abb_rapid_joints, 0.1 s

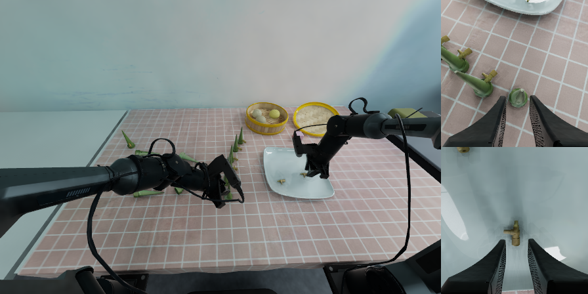R joints -2 104 -63 1 53 -80, 326 -307 34, 0 0 -100, 98 -20 0, 23. L joints -37 89 -42 -61 22 85, 245 29 79, 22 -57 -80, -94 -35 -1, 24. Camera 10 49 515, 69 -3 -72, -4 -100 0
T_ROB_R: MoveAbsJ [-2.4,104.0,-63.2,1.3,52.6,-80.1], vmax, fine, tool0;
T_ROB_R: g_MoveTo 22.6;
T_ROB_L: MoveAbsJ [-36.6,88.6,-42.3,-60.7,22.1,85.4], vmax, fine, tool0;
T_ROB_L: g_MoveTo 24.1;

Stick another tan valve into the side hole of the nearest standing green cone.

T_ROB_R: MoveAbsJ [-2.4,105.2,-63.3,1.4,52.5,-78.6], vmax, fine, tool0;
T_ROB_R: g_MoveTo 23.3;
T_ROB_L: MoveAbsJ [-37.4,90.6,-44.0,-61.1,22.1,85.4], vmax, fine, tool0;
T_ROB_L: g_MoveTo 23.7;
